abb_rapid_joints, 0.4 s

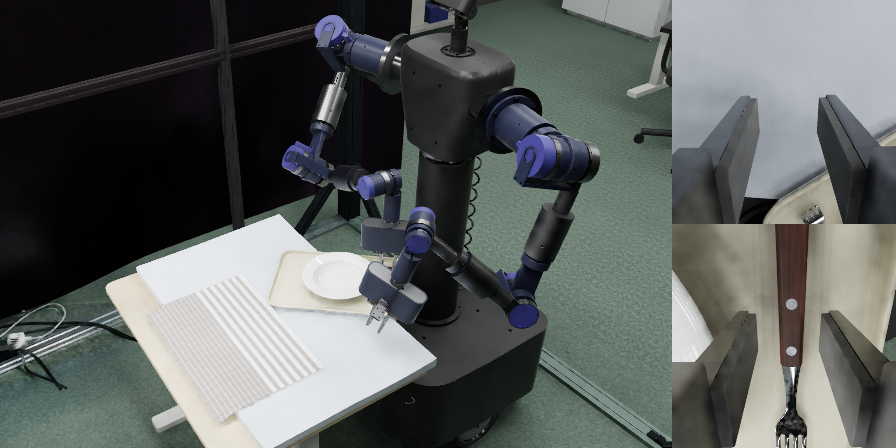R joints 141 -105 -147 -79 39 114 -143, 187 53 46, 0 -1 -100, -74 67 -1, 27. L joints 74 90 -70 -116 -17 113 -70, 373 245 84, 14 -29 -95, 40 -86 32, 26. Camera 1206 1301 1310, -46 -68 -56, -83 56 0
T_ROB_R: MoveAbsJ [140.8,-105.1,-147.3,-78.6,38.6,114.1,-142.6], vmax, fine, tool0;
T_ROB_R: g_MoveTo 26.8;
T_ROB_L: MoveAbsJ [73.5,90.5,-70.5,-116.0,-16.9,113.2,-69.7], vmax, fine, tool0;
T_ROB_L: g_MoveTo 26.4;

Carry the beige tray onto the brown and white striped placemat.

T_ROB_R: MoveAbsJ [143.6,-99.4,-142.2,-84.0,42.4,118.5,-145.4], vmax, fine, tool0;
T_ROB_R: g_MoveTo 26.3;
T_ROB_L: MoveAbsJ [74.1,92.1,-70.0,-116.5,-14.5,114.1,-69.6], vmax, fine, tool0;
T_ROB_L: g_MoveTo 66.2;
